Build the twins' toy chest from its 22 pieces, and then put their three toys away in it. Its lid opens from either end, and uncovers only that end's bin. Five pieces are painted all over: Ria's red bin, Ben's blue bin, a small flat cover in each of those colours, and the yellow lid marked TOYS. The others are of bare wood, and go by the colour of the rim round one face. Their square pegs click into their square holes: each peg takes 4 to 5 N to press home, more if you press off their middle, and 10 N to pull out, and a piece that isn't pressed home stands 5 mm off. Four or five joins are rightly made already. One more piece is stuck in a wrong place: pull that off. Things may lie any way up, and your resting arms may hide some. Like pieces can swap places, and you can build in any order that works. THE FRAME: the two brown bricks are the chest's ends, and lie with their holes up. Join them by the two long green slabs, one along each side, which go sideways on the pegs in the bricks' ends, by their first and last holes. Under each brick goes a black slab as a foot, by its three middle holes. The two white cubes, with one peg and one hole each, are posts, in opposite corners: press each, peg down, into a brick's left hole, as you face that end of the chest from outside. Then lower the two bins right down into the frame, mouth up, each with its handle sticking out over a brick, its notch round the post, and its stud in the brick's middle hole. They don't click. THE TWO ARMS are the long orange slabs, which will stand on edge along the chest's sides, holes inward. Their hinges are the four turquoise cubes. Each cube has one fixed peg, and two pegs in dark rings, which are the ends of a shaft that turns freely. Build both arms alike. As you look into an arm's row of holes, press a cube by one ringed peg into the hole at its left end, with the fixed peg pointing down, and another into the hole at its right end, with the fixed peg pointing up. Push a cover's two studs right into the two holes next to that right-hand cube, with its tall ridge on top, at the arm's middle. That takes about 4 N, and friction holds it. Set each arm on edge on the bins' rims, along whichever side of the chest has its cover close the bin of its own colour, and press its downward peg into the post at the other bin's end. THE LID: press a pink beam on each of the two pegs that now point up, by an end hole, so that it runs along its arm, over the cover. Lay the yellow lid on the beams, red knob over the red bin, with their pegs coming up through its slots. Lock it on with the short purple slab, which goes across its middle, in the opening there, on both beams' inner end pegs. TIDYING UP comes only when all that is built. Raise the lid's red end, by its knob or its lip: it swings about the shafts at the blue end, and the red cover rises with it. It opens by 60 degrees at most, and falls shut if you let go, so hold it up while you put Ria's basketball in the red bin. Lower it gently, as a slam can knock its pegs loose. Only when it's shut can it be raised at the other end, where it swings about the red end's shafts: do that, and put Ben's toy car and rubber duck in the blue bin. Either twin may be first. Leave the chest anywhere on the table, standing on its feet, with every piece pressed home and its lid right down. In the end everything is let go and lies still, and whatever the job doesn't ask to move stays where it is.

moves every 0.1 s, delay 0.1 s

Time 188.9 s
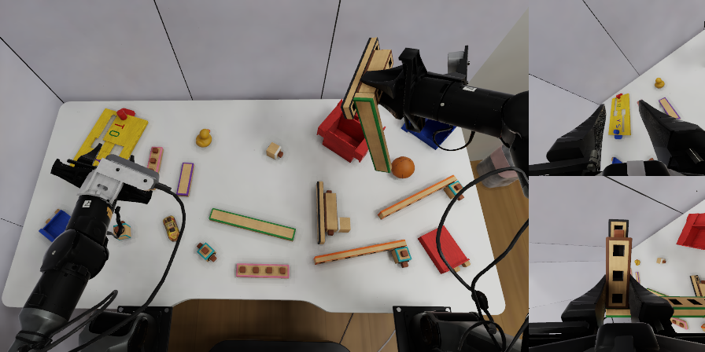C567 R536618342428537559536592485031 L421642328488538592581557486055

L453501495492481515500
R498500499 L450500492491481517500
L452500490489482518500
L453499488488482518500
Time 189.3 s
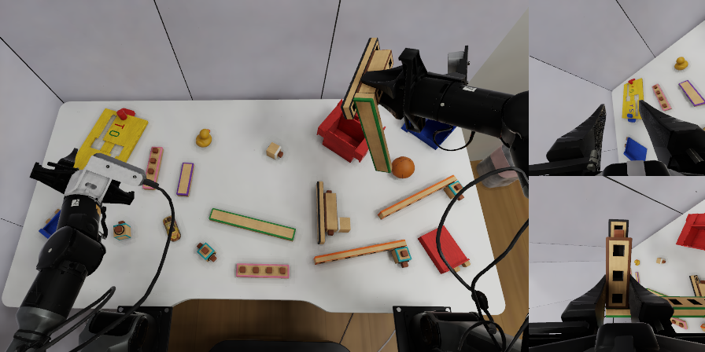C567 R536618342428537559536592485031 L409642325468541585572569494055

L456498486488483518500
L458498485487484518500
L460497484487485518500
L462496483486486518500
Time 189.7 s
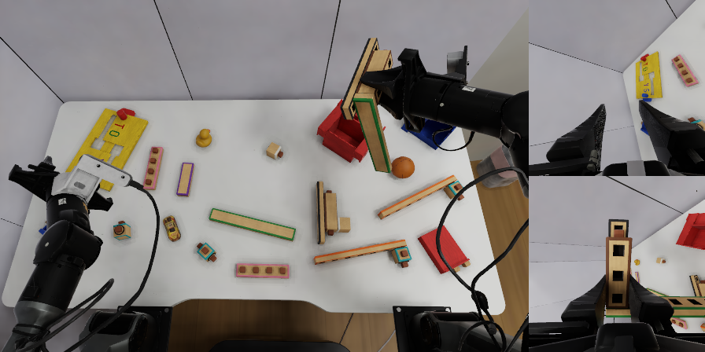C567 R536618341428538558536592485031 L396642320448543574557582492055

L466494483485487517500
L469494483485488516500
L477495487489490512500
L481496489489491510500
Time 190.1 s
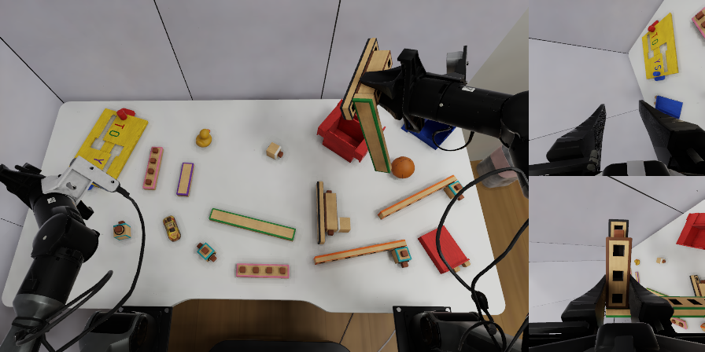C567 R536618341428538558536592486031 L388641315435543562543589483055

L483496490490492509500
L484495490490492509500
L486496491492493508500
L487495492492493508500
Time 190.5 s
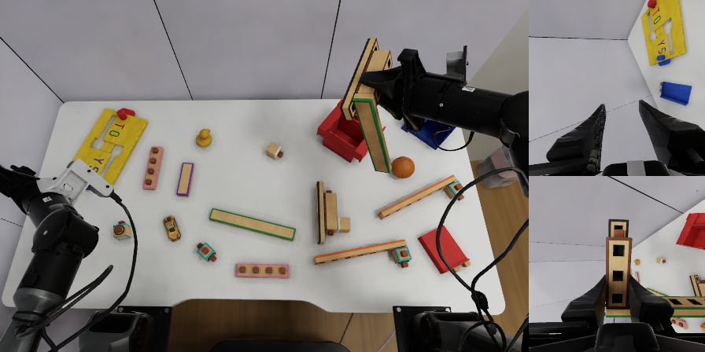C567 R536618341428538558536592486031 L384641312428543555534590475055

L488495493491494508500
L488495493490494508500
L489495493491494508500
L492496494494494505500
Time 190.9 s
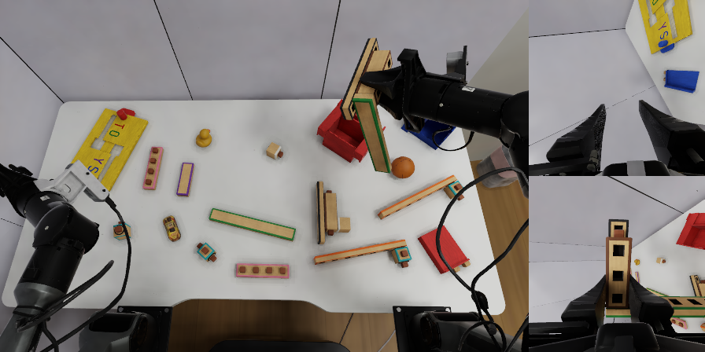C567 R536618341428538558536592486031 L381640310423542549527590466055

L494497496497495503500
L495497497499495501500
L496497499500496501500
L496497499500496501500
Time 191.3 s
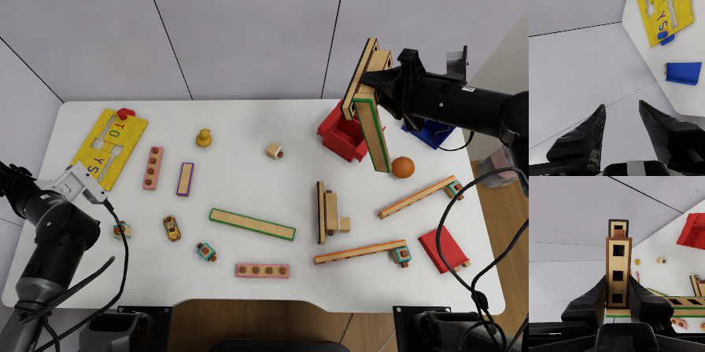C567 R536618341428538558536592486031 L380641310422542546525589462055

L497497499500496501500
L497498499500496500500
L496498498500495500500
L496498498500495500500
L497498498500496500500
L497498498500496500500
L496498498500496500500
L497498498500495500500
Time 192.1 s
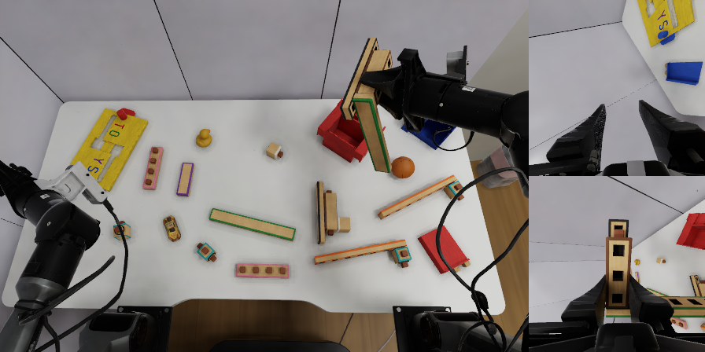C567 R536618341428538558536592486031 L380641310422541546525589462055

L497498498500496500500
L497498498501496500500
L497498498501495500500
L497498498501495500500
L497498498501495500500
L497498499501496500500
L497498499500496500500
L497498499500496500500
L497498499500496500500
L497498499501496500500
L497498499501496500500
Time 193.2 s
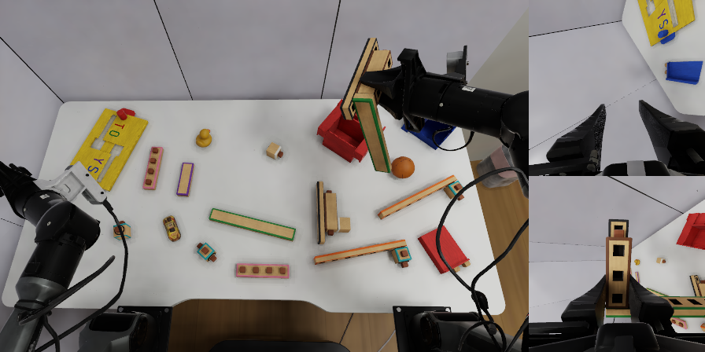C567 R536618341428538558536592486031 L380641310421541545525589462055

L497498498501496500500
L497498498501496500500
L495497497494497504500
L493496496487497509500
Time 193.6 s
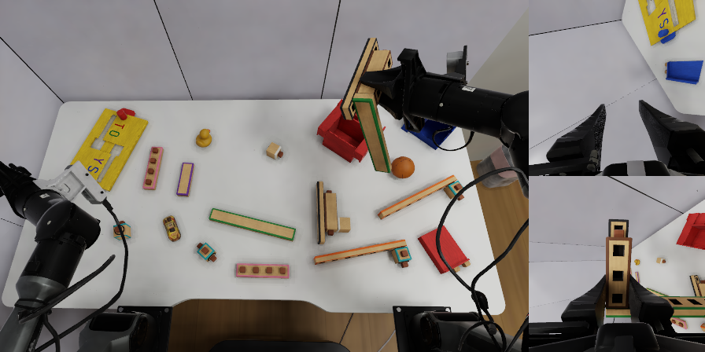C567 R536618341428538558536592486031 L379641310421541545525589461055

L494496497482499512500
L496497499480502513500
L500499504479504512500
L503500508479506511500
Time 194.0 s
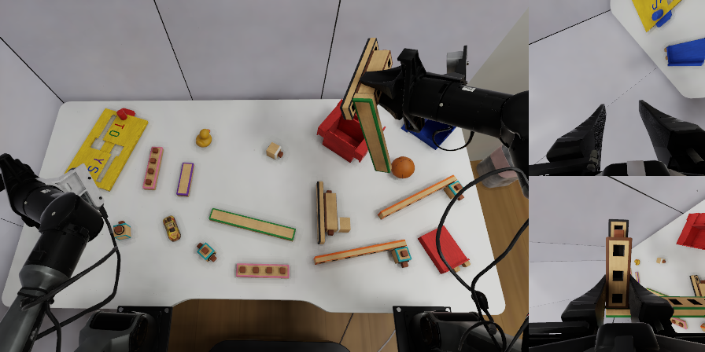C567 R536618341428538558536592486031 L378641309417541539514582444055

L507502511479508510500
L509504513480509510500
L511506513480510509500
L512508514480510508500
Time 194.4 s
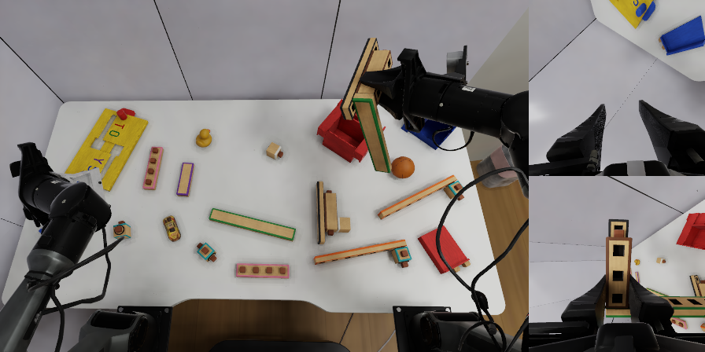C567 R536618341428538558536592486031 L381642313418542539499567426055

L514509514480510507500
L516512514479510506500
L519516513479511505500
L521518511479511505500
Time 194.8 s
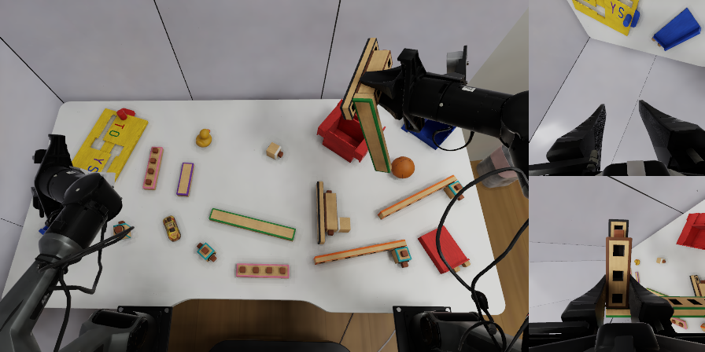C567 R536618341428538558536592486031 L385646318421545541482548414055

L523521510479511504500
L525523510479511503500
L527525508479510501500
L529527506478510500500
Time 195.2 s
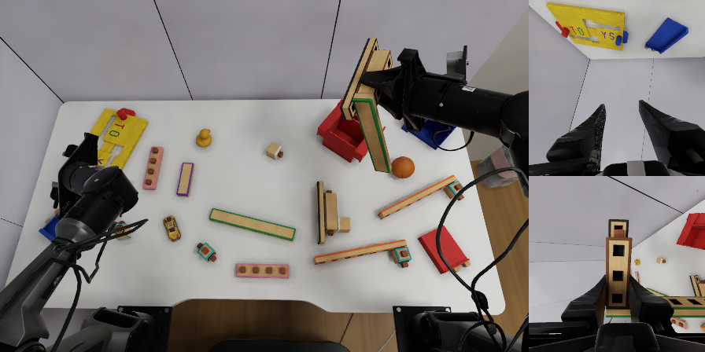C567 R536618341428538558536592486031 L393653323426552542467527409055

L532529503479510499500
L533531500479509498500
L525523498485506499500
L525523496485505498500
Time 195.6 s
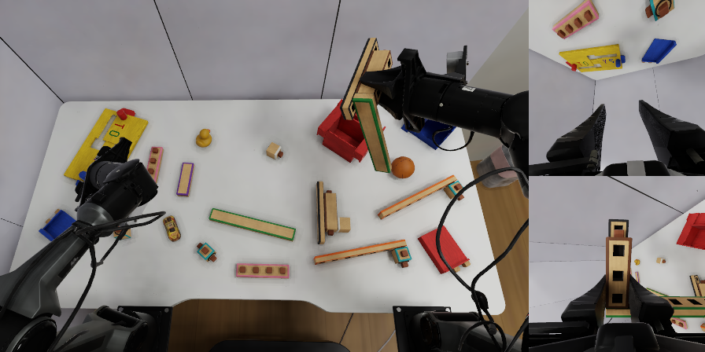C567 R536618341428538558536592486031 L403662325432563539455507411055

L528525494485505497500
L527524493485504496500
L529525490485503495500
L531526489485503494500
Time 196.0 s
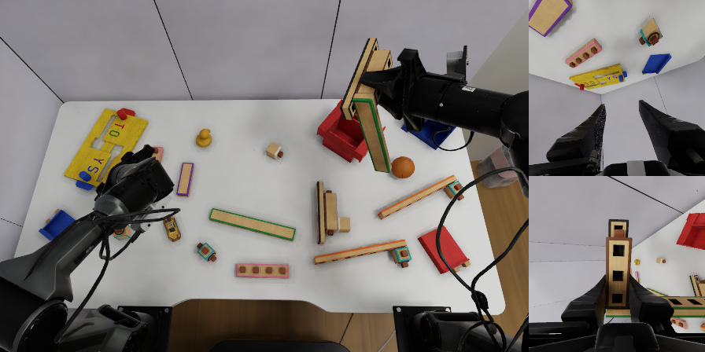C567 R536618341428538558536592486031 L412670324438571534449497414055

L533527487485503494500
L535528486486502493500
L536527485487502492500
L538527485487501490500
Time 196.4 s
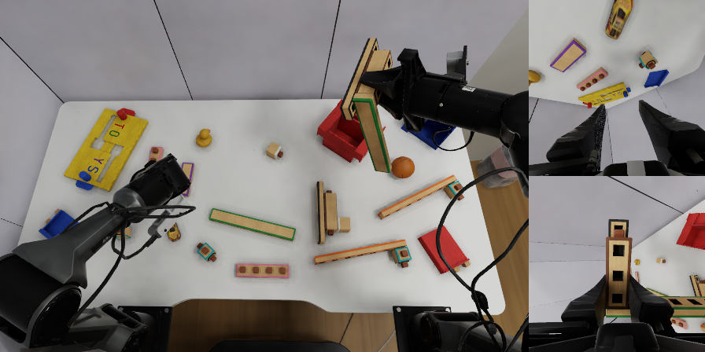C567 R536618341428538558536592486031 L423678321446580526444489418055

L528519489491501493500
L529518490492500492500
L533519489492500491500
L539522487492500488500
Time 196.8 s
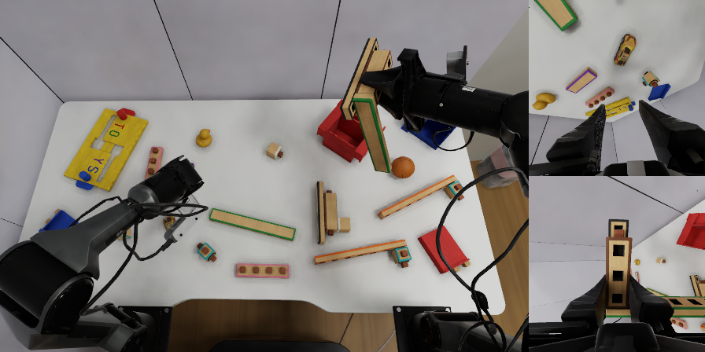C567 R536618341428538558536592486031 L432684318454587519441487420055

L531517489493499491500
L532516489494498491500
L535517489494498490500
L541519487493497487500
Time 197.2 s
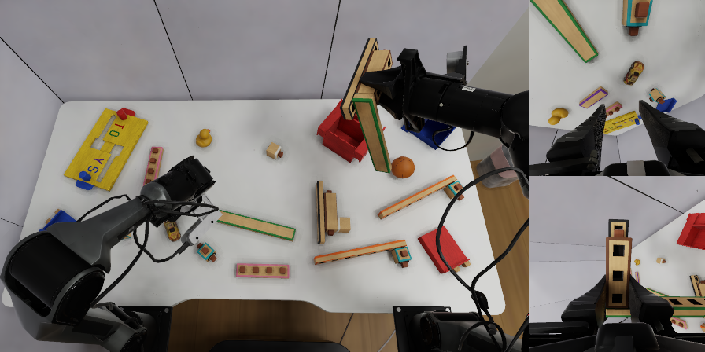C567 R536618341428538558536592486031 L443690315464592514440489421055

L532515489494497490500
L533513489495496490500
L537513488495496489500
L543515487494495487500
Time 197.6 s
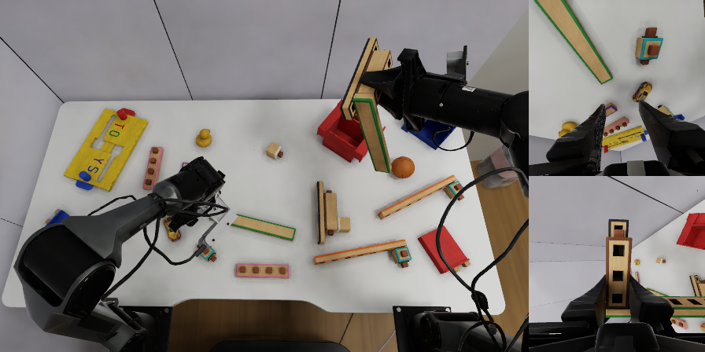C567 R536618341428538558536592486031 L453694313476597509440492420055

L533512489495495490500
L533510489495493489500
L537510488495492488500
L542511487494491487500
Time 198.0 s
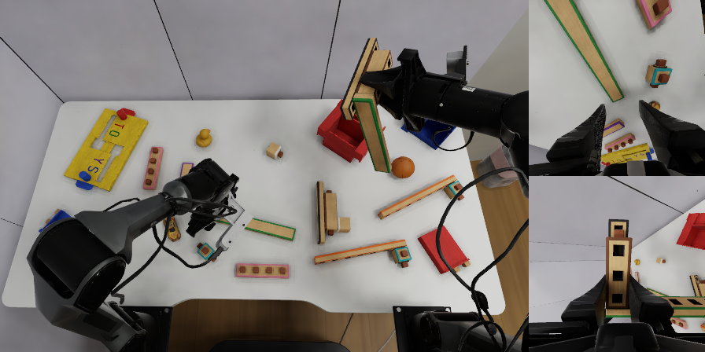C567 R536618341428538558536592486031 L464698311487599505443497418055

L545510486494490486500
L547509486494488485500
L542507488494488487500
L540506489494488488500
